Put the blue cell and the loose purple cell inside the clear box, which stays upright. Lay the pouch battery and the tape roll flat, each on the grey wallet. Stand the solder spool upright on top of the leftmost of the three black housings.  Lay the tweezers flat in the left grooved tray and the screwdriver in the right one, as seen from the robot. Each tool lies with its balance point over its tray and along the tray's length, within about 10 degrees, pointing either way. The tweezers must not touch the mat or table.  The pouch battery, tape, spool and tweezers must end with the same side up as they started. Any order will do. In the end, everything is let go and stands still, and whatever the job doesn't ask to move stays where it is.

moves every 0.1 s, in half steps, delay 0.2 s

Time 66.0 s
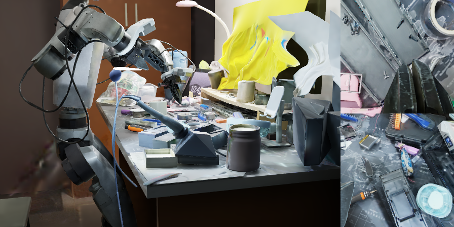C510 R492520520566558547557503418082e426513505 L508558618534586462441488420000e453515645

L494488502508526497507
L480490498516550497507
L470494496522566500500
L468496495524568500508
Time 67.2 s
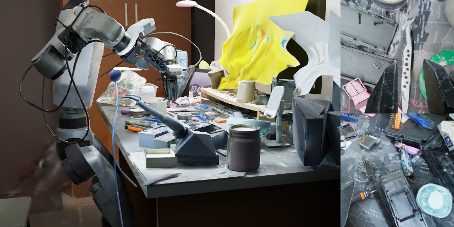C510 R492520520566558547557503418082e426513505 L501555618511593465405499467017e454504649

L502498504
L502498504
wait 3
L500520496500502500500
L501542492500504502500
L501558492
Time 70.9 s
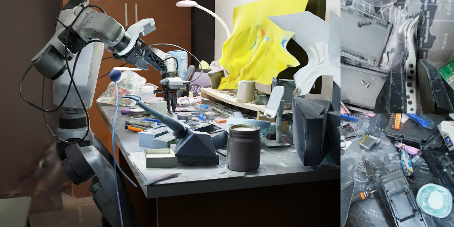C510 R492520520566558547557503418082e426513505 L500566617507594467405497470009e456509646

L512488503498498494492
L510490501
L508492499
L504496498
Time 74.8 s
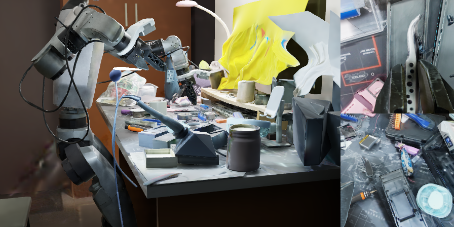C510 R492520520566558547557503418082e426513505 L522561626533594501505500400009e469512622

L508524501
L502516500
L500508502
hold
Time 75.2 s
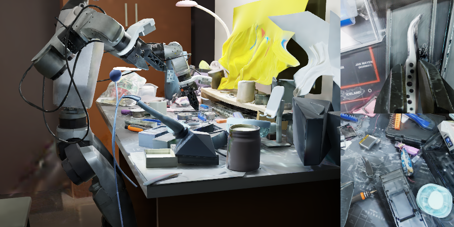C510 R492520520566558547557503418082e426513505 L524565626535594501505500400009e469511622

hold
L502500500500498500514
L502500500500498500507
hold
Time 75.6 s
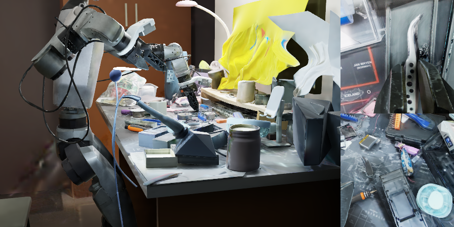C510 R492520520566558547557503418082e426513505 L524566626535594501505500400010e469511622

hold
hold
hold
hold
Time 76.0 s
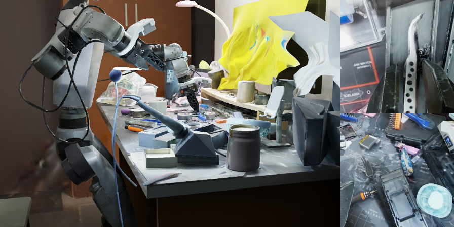C510 R492520520566558547557503418082e426513505 L524566626534594502506500400016e469511622

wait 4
L500490500
L498482500
L496460500498502500500
L496442502496504500500
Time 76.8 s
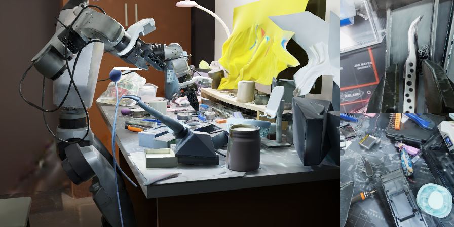C510 R492520520566558547557503418082e426513505 L524565626535594502506500400016e469511622

L489436489478518500500
L486434475460532497500
L470442443456558495500
L457448408455578490500
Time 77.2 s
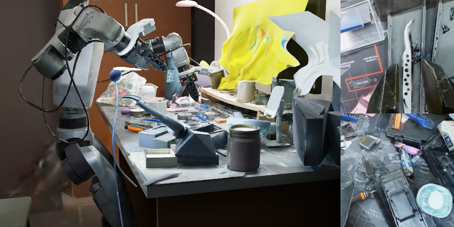C510 R492520520566558547557503418082e426513505 L523556627536593493501492400016e469509626

L447478389483590493510
L443504385509592493510
L453524408523576492523
L464534443527556492518
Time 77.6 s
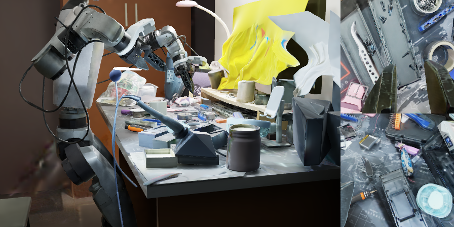C510 R492520520566558547557503418082e426513505 L518548614531588463458478412022e465508635

L477536466523536494521
L484532475519528493513
L491526483515520493515
L493520485513518493509
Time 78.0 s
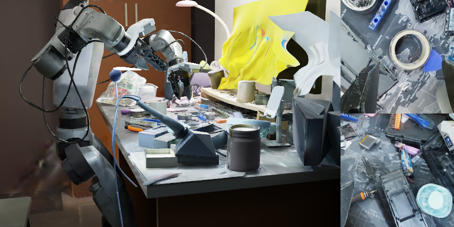C510 R492520520566558547557503418082e426513505 L511553603522592467429492430050e465509634

L497512492506510496505
L500506498
hold
hold
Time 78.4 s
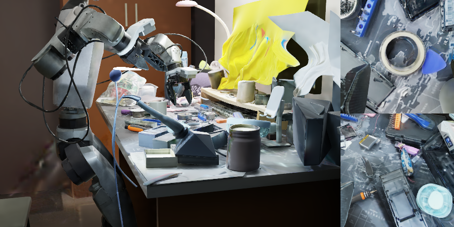C510 R492520520566558547557503418082e426513505 L510556601521593471422499438062e465510633

hold
hold
hold
hold
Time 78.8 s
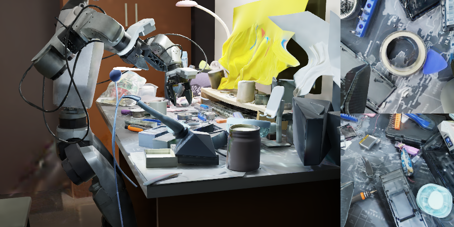C510 R492520520566558547557503418082e426513505 L510556601522593472422499438062e465510633

hold
hold
hold
L504516498500490500500
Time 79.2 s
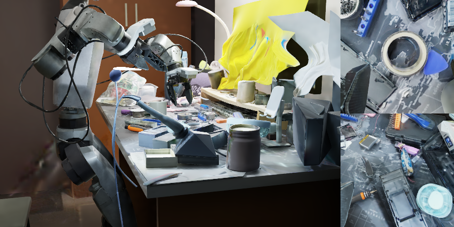C510 R492520520566558547557503418082e426513505 L511556601522593471423499437062e465511633

L508532497498482500500
L512542501500478500500
L515540507502478498500
L512532505502486498500
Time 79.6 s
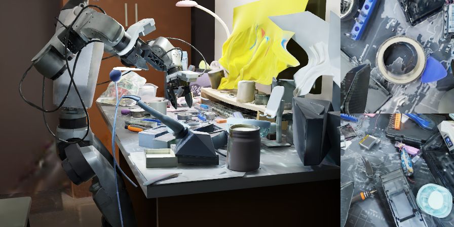C510 R492520520566558547557503418082e426513505 L511560600523593471426497432062e465513631

L508526505502494498500
L504516504
L502508502
hold
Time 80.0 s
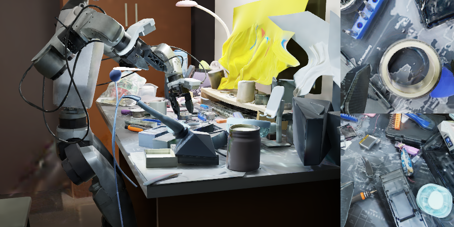C510 R492520520566558547557503418082e426513505 L512565600525593473432497427062e464516628

hold
L498502500500500500460
L498502500500500500460
L498500500500500500460
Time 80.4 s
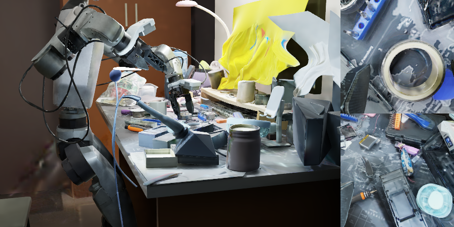C510 R492520520566558547557503418082e426513505 L513566600526593473432498427056e464517628

L498500500500500500460
L498500500500500500460
hold
hold
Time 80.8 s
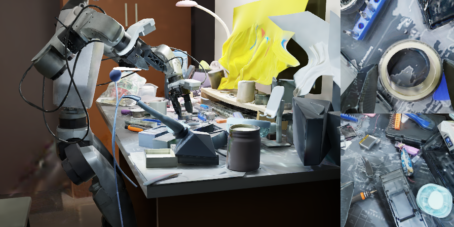C510 R492520520566558547557503418082e426513505 L513566600526593474432498427049e464517628

hold
hold
L500488498
L500476496
L500450494496502498490
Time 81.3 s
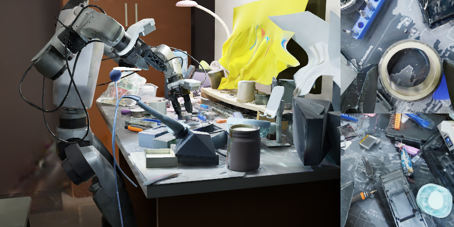C510 R492520520566558547557503418082e426513505 L512566601526593474432498427049e464517628

L503428492492502495490
L486430531476484496490
L470442572460466499490
L462458603462452497490
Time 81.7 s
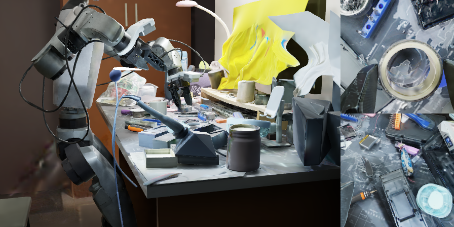C510 R492520520566558547557503418082e426513505 L512558601527592472433497426049e463515631

L466462606468446494490
L473470590483452493490
L480474581491458493490
L478478575496460494490
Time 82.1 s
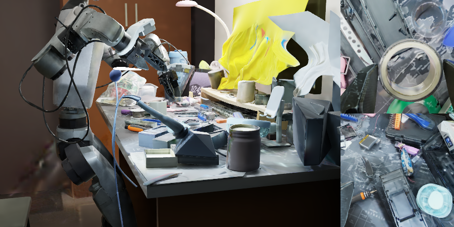C510 R492520520566558547557503418082e426513505 L504553620536587466458482411049e452518643

L471484584502456494490
L468482596508452495490
L468480602512448495490
L465480612518444497490
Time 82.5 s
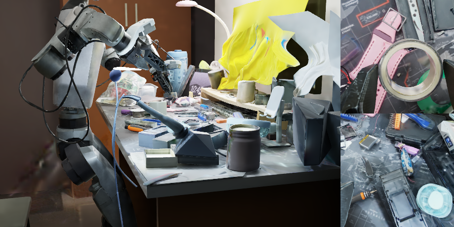C510 R492520520566558547557503418082e426513505 L499552636546586479483486403049e442518649

L461484619522440498490
L456486629526432500490
L455488635530426502490e463488515
L455490633520414502490e473484514
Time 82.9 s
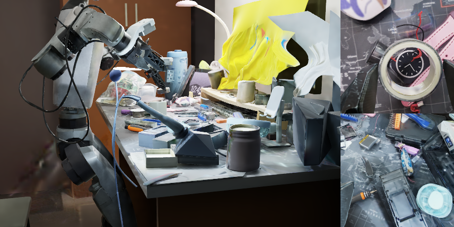C510 R492520520566558547557503418082e426513505 L492550656549587508516500401049e435517652

L454498625512404503490
L460504599492400497490
L463502589480398494490
L466506574473398490490
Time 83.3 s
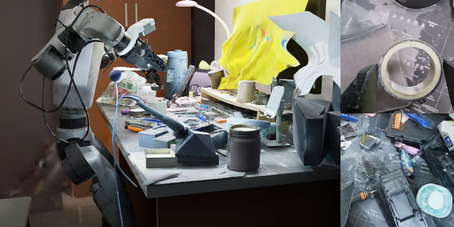C510 R492520520566558547557503418082e426513505 L485548679534584542562513423049e431516654

L467514564469400490490
L473530542472416496490e547498488
L478542528478430504490e549494486
L481548515487460507490
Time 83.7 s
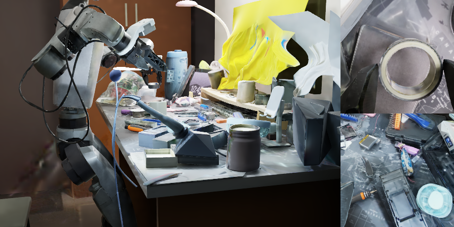C510 R492520520566558547557503418082e426513505 L482549690514590542595500469049e437516653

L481546515497480508490
L491538507502494502490
L494530506
L496518504
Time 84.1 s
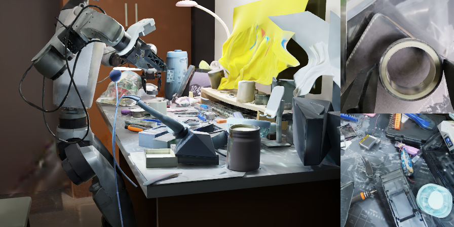C510 R492520520566558547557503418082e426513505 L480557692503593536600500492049e442516651

L496506504
L496502504
L498502502
L498502502500500502514
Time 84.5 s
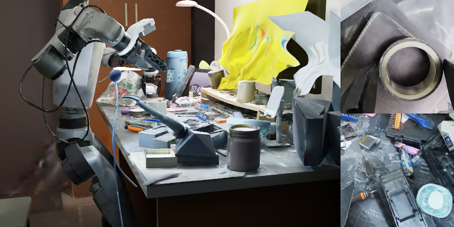C510 R492520520566558547557503418082e426513505 L479560693503593537600499493049e442517650

L496502504502500502513
L496500502502500502511
L498496504
L502496502
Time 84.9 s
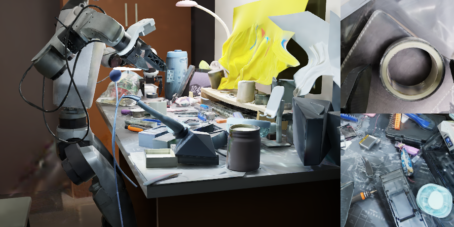C510 R492520520566558547557503418082e426513505 L479560692502593536600500493060e442517650

hold
hold
hold
hold
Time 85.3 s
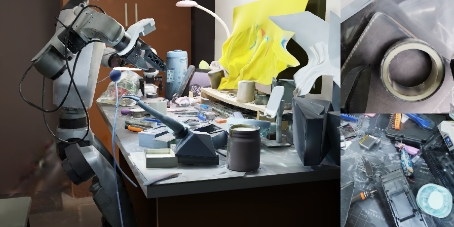C510 R492520520566558547557503418082e426512505 L479560693502593537600500493061e442517650

hold
R495512510493484508495 L500488500
R488524521487470513495 L498474500
R479544534478444520489 L500450496502510496500
R474554546474428522492 L504434494503520492500
R472562550468414522488 L509438483514552495500
R468564552469408518491e548446474 L512450475524578500500
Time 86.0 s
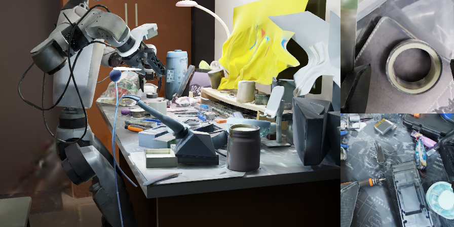C510 R490524524549568555574501432073e427508502 L478555693502592539600501491061e441516651

R466566551469402512487e558448478 L515464463530598504500
R466566551473400508491 L519472457530606504500e455496512
R470564552482400501487 L520482447518602505500
R466566549486400499491 L516484445510592505500
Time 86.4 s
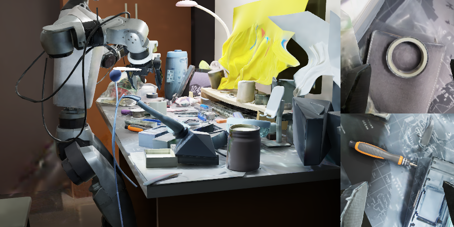C510 R484535533509583555599501483058e436499498 L480546689521586546586506449061e435516653

R460570549492398497487e579496510 L512486449500576504500
R458572547494396498490e579516520 L508490450496562504500e464452523
R459564539496406502489 L506490454492552503500e464444521
R459558533496414504493 L510492449488550501500
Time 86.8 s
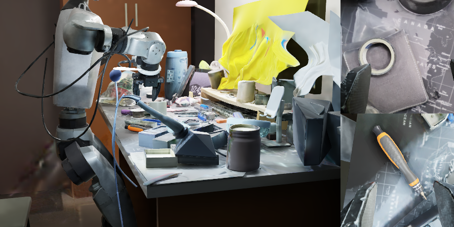C510 R481545543481588544590497544042e450498499 L483543681542584533547511412061e429512656

R467544517494432506495 L514492445484552499506
R479530508492448505500e544514526 L512488449486554497506
R488516501494472504500e531490512 L512488453488554497509
R490506499496488504500 L514486455490554495507
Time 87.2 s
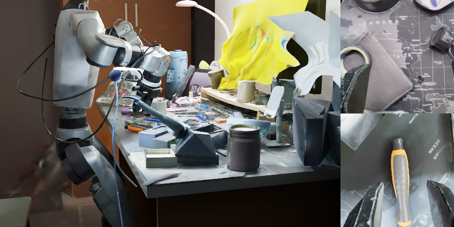C510 R476554550462588529558498581033e460505504 L484540672549586512516505401065e424502659

R494502502 L511488467492542495506
R502496506 L508490481494532496500
R504494506e510480499 L507492492496516498500
R504494506e510482499 L506492502500506496500
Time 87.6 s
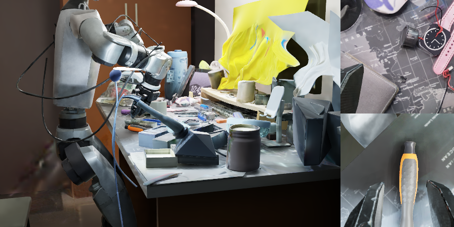C510 R474556549458588522551502586032e463504505 L486539664550586492486499401074e422495660

L503494508
R496500504 L501494508
L505490510500496496500
L505488510500496496500
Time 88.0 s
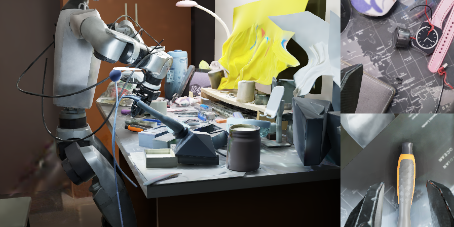C510 R474556550458588523551502586032e465503505 L486539663549586488480498402074e422494660

L503492508
L502496504
hold
hold
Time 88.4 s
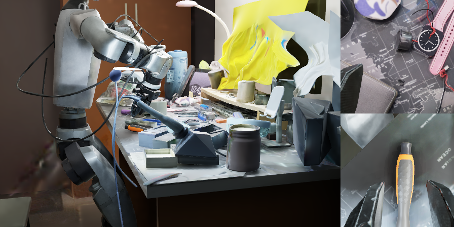C510 R474556550458588524551501586032e465502505 L486538663551585489480499402074e422494660

hold
hold
R502516500
R502534502502502500500
R504546500
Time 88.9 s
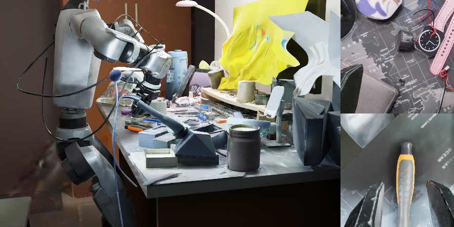C510 R474556550458588523551501586032e465503505 L486538664551585489481499402074e422494660

R502548498498504498500
R500542496e505510508
R498536496e508506507
R498522496
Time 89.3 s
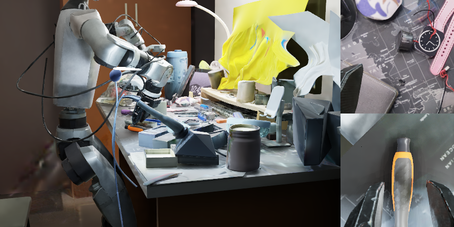C510 R475562551459588525552500585032e465506507 L486538664551585489481499402074e422494660

R498512496
R498504500
hold
R500504500500498500467
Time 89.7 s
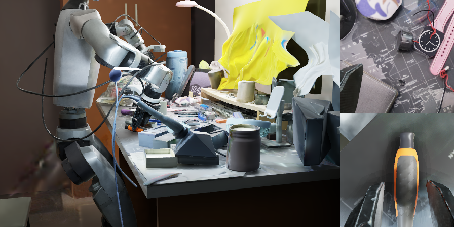C510 R475565550459588525553501585032e465506507 L486538664551585489481499402074e422494660

R500504500500498500467
R500502500500500500481
R500502500500500500481
R500502500500500500481
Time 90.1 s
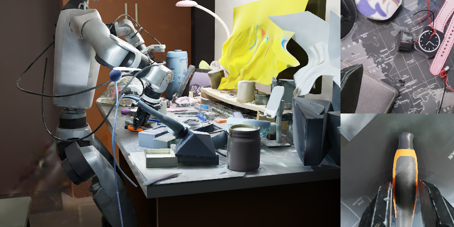C510 R475565550459588525552500586019e466506507 L486538664551585489481499402074e422494660

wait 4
R500490500
R500478500
R500448500500502500490
R500422504
R521412520508532503490
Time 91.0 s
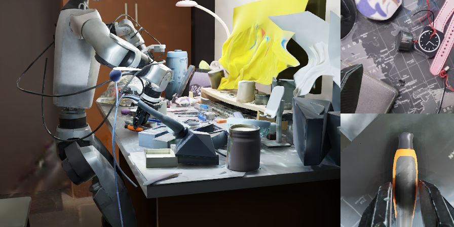C510 R475564550459588524552501585019e465505507 L486538664551585489481499402074e422494660

R541414535514562505490
R559434545519588508490
R566454549521598508490
R572466550519602508490
